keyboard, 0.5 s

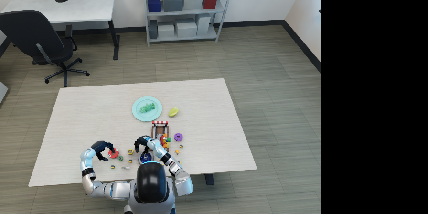R -144 1117 405, -48 52 -71, -80 8 59, 27, tips -55 64 112, -51 98 120, -62 49 36. L -322 1068 370, 50 81 -30, 51 1 86, 45, tips 4 54 125, 4 108 132, 42 42 54. Camera 1215, -1 83 56, 100 1 0

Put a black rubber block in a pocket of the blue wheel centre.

R> d52 r24 s32 i8 q15 l3 z12 thumb 0 -3 0 index -1 3 0 L> z6
